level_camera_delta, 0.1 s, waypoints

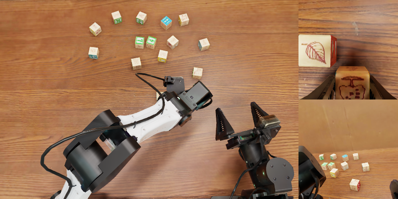R 225 696 219, -26 0 96, 94 20 26, 97. L 75 883 289, -2 91 41, 100 1 4, 30. Camera 909, 0 94 33, 100 0 0

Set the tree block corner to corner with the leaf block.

R500500500500500500460 L500500500499500501526
